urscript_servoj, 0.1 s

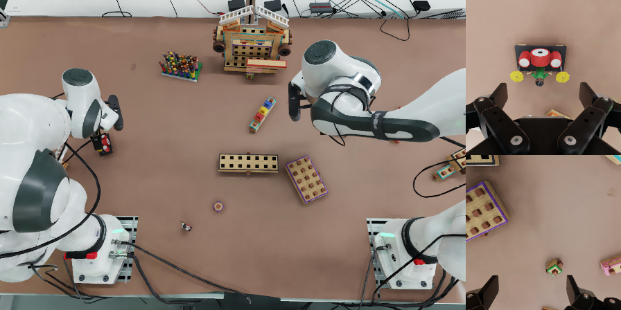R joints 47 2 -3 -128 -14 117 -36, 369 -236 195, -1 -30 -96, 100 -3 0, 82. L joints 63 -20 -70 -162 -5 148 68, 342 568 97, -9 29 -95, -94 -35 -2, 88. Camera -49 58 1044, 33 1 -95, 1 -100 -1
servoj([0.8285, 0.0354, -0.0562, -2.2384, -0.2457, 2.0416, -0.6258]) # right
rq_move(17) # right
servoj([1.0983, -0.3480, -1.2147, -2.8253, -0.0803, 2.5790, 1.1945]) # left
rq_move(1) # left

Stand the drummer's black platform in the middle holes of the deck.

servoj([0.7383, -0.1338, -0.1595, -2.4152, -0.2415, 2.1532, -0.8257]) # right
rq_move(18) # right
servoj([1.2081, -0.2496, -1.3004, -2.7899, -0.0132, 2.6153, 1.1541]) # left
